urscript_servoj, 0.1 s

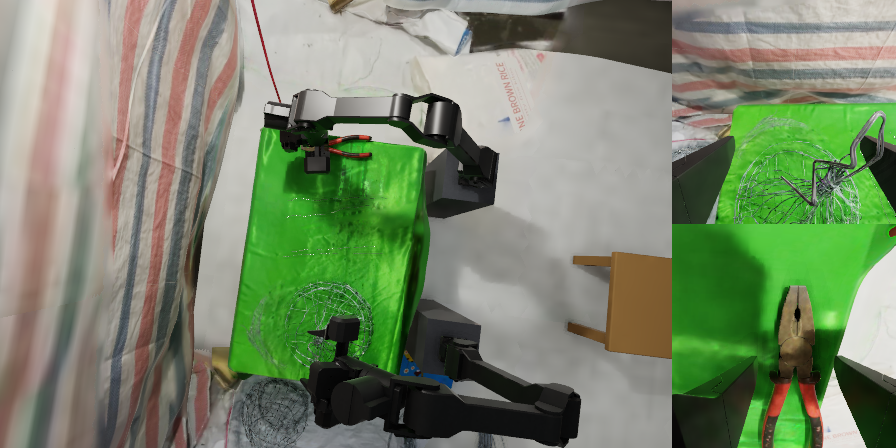R joints -3 125 98 -65 0 -12, 409 -252 36, -3 0 -100, 15 -99 -1, 53. L joints -1 70 73 -43 1 -1, 355 219 279, 76 -3 -65, -3 -100 2, 86. Camera 331 11 1024, 1 -6 -100, -99 -13 0
servoj([-0.0523, 2.1775, 1.7183, -1.1368, -0.0006, -0.2017]) # right
rq_move(97) # right
servoj([-0.0180, 1.2254, 1.2756, -0.7553, 0.0121, -0.0128]) # left
rq_move(0) # left

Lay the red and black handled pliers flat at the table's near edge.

servoj([-0.0577, 2.1717, 1.6590, -1.0793, -0.0005, -0.2041]) # right
rq_move(94) # right
